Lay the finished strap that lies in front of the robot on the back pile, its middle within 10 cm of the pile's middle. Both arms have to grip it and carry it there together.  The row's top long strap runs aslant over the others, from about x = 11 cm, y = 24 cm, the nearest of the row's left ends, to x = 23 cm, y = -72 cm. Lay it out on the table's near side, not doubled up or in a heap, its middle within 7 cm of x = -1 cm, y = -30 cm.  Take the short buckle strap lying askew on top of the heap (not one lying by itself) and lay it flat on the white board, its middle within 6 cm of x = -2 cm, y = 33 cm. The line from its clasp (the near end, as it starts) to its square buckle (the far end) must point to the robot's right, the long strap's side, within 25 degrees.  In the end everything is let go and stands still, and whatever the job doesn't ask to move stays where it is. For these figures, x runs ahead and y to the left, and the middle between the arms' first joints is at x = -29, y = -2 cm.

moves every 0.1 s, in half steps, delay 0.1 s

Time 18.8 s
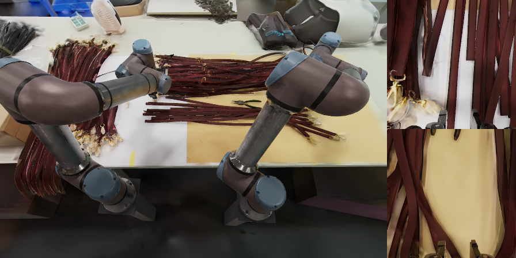C560 R641722435500600500494500600032 L440722422500600499501499400032

R551550383500510500500 L437546356
R546550395 L448546382
R530538424 L466534420
R519526451 L479522452
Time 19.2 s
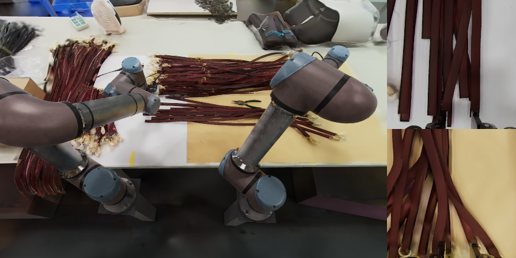C560 R647728421500600500498500600032 L432728404500600500500500400032

R510516472 L488512474
R504508486 L494504487
R502506493 L498500494
R501504496
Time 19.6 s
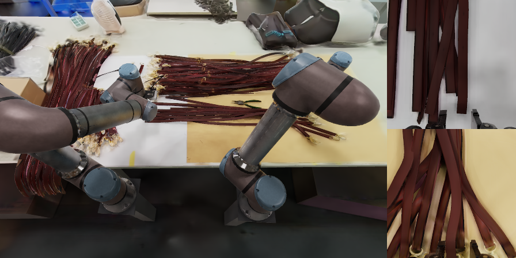C560 R648729419500600500498500600032 L431729402500600500500500400032

hold
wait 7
R499510498 L501518498500502500500
R499524496 L501534496500506500500
R500538492500502500500 L502554493500510500500
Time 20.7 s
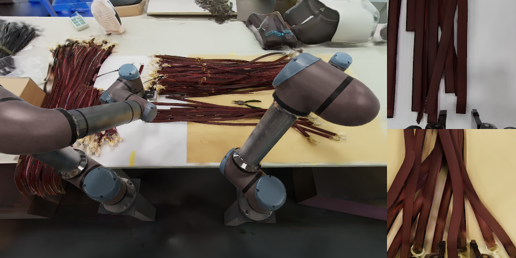C560 R649729418500600500498500600032 L431730402501600501500501400032

R499550488 L503566489498514501500
R499550488498504501500 L503564489498512501500
R500546487 L502556491498510501500
R499542490 L500548492500506500500
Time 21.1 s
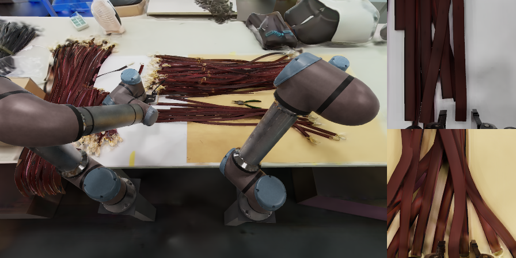C560 R648735417500600500499500600032 L432737401500600500495500400032

R500540494 L500540494
R500530494500502500468 L499530496500502500468
R501522496500500500468 L499522496500502500468
R501516496500500500468 L499514498500500500468
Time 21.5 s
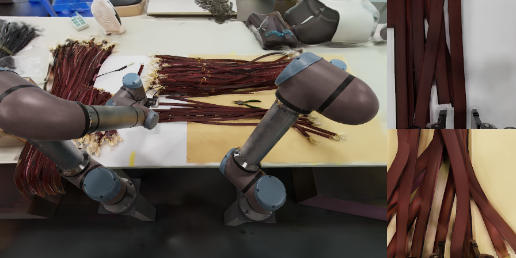C560 R648739417500600500500500600026 L432741400500600500494500400026

R501510496 L499510498
R501508498500500500480 L499506498500500500478
R501506498500500500490 L499504498498500501485
R499506498500500500490 L499502498498500501485
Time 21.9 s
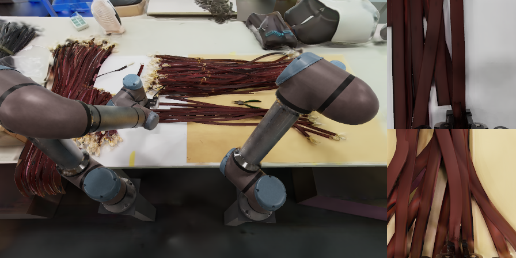C560 R648739417500600500500500600010 L432742401501600500494501400015

R499504498500500500490 L499502498498500501485
hold
hold
hold
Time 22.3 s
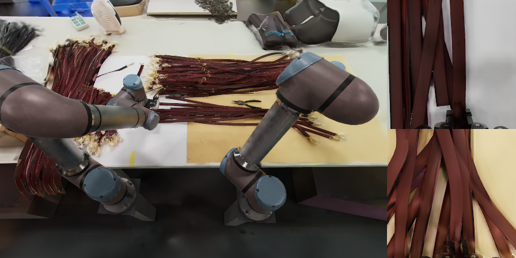C560 R648740417500600500500500600010 L432742400500600500494500400015

hold
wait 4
R500484500 L500484500
R500468500 L500470500
R500454500 L500454500
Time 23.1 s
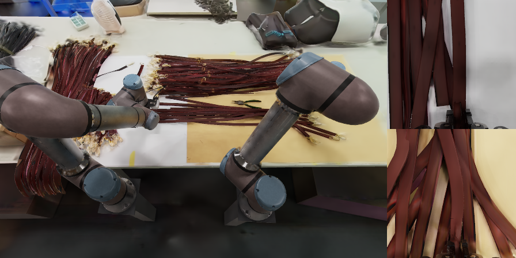C560 R648740416500600499500501600010 L432742400500600499494500400015

R503442503 L500446500
R503452503 L500456500
R503464503 L500468500
R503476503 L500482500
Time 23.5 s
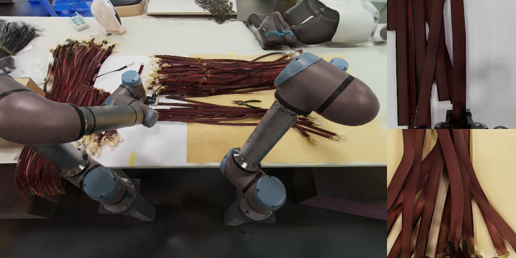C560 R648734416500600499500501600010 L432736400500600500494500400015

R502486501 L500490500
R502492501 L500496500
hold
hold
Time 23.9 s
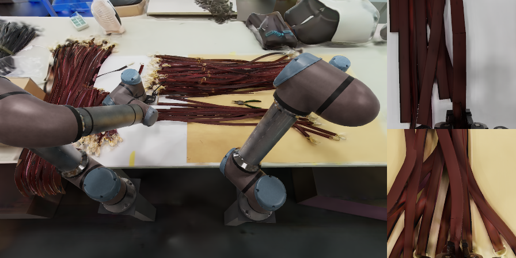C560 R648732416500600500500500600010 L432735400500600500494500400015

hold
hold
hold
hold
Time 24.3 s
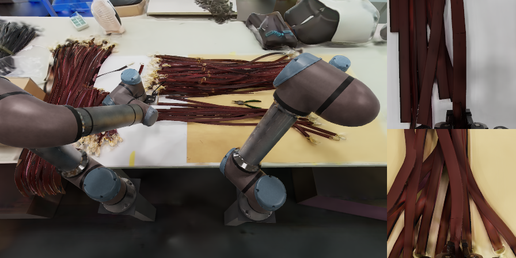C560 R648732417500600500500500600010 L432735400500600500494500400015

hold
R498504499
R498504499
hold
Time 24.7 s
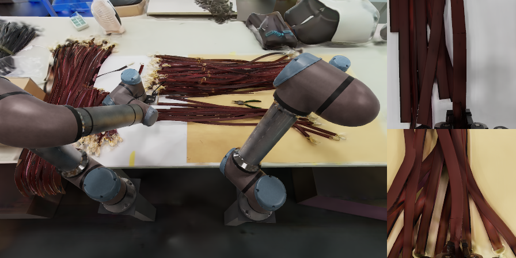C560 R648732417500600500500500600010 L432735400500600500494500400015

hold
hold
hold
hold
R501476496 L501478498
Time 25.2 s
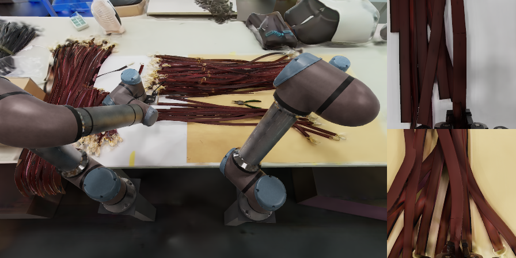C560 R648732416500600500500500600010 L432735400500600500494500400015

R502454493 L501454498
R506418484 L505418490
R512388476 L511388486
R520390440500504500490 L519392473502504499490
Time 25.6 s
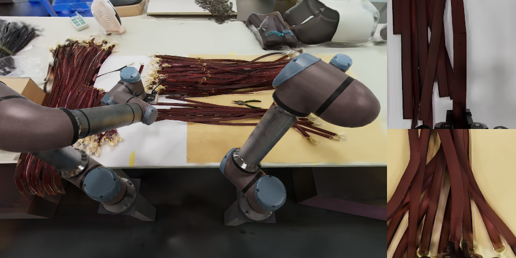C560 R648727415500600499500501600010 L432729400500600499494500400015

R527398409500508500490 L526404461502508499490
R534428375502512499490 L530432454500512500490
R537456349500514500490 L533456451500516500490
R539478334502516499490 L537476447500518500490
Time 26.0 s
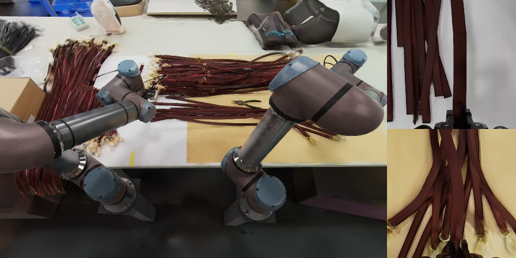C560 R652716404500600499503501600010 L435718395500600500490500401015

R541492327500518500490 L537490443500518500490
R541500323502518499490 L537502443500518500490
R543504322501518498490 L535510444500518500490
R541518329501518498490 L534522444500518500490
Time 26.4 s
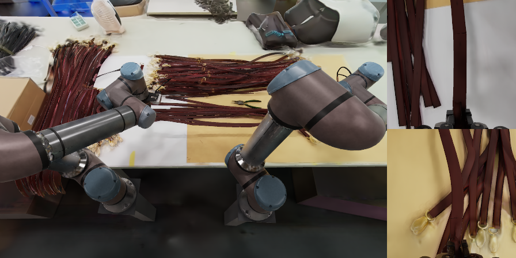C560 R657715383499600500511501599010 L440717389500600500482500402015

R540532338499518498490 L534532446500518500490
R533556363499512498490 L533554451500512500490
R528578383500508500490 L530574454500508500490
R521594408 L524594462
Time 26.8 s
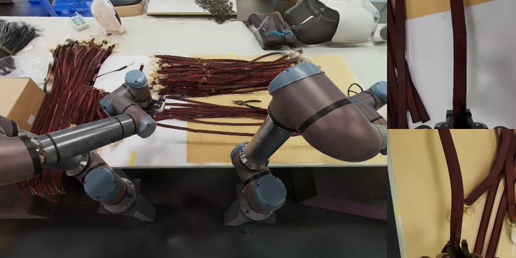C560 R661720364500600500517501599010 L444722383500600500476500403015

R518606428 L520608469
R514598448 L514600477
R510586462 L510588485
R506570477 L505572490
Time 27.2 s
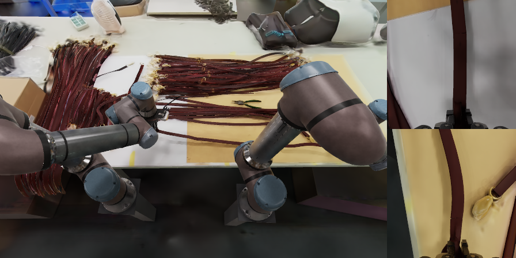C560 R663732356499600500518500598010 L446734379500600500475500403015

R504560486 L502560493
R504540493499500498520 L501540496500500500515
R503526495499500498520 L499524498500500500515
R501512498499500498520 L499512498500500500515
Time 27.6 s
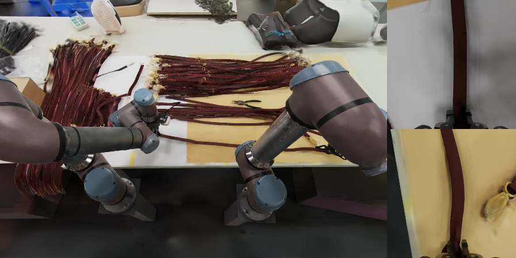C560 R663739354500600500518500598010 L446741378500600500475500403015

R501504498500500500520 L500504500500500500515
R502500499500500500513 L500502500500500500513
hold
hold
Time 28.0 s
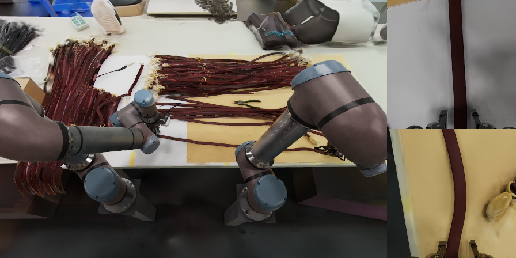C560 R663739354500600499518501598030 L446741378500600500475500403030

hold
hold
hold
hold
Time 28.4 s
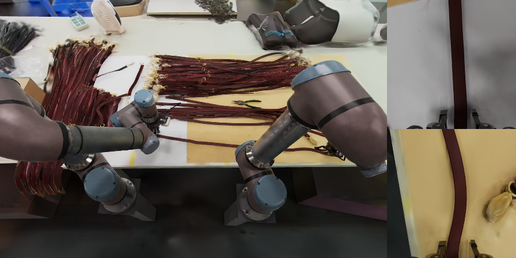C560 R663739354500600499518501598030 L446741378500600500475500403030

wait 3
R500482500 L498474499
R498464499 L498450499
R498430499 L490412501
R498402499 L484384501
R498398499 L470388503502488499500
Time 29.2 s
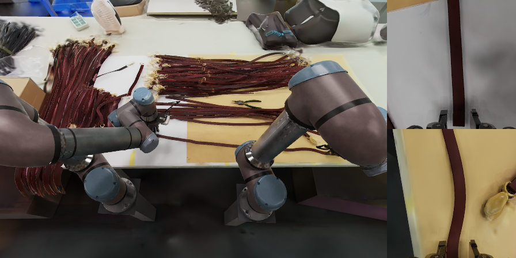C560 R663734354500600499518501598030 L446735378500600500475500403030

R500400500 L459400502503474497500
R500416500 L444422502505448494500
R500430500 L434442501508424491500
R500440500 L421458502510406491500
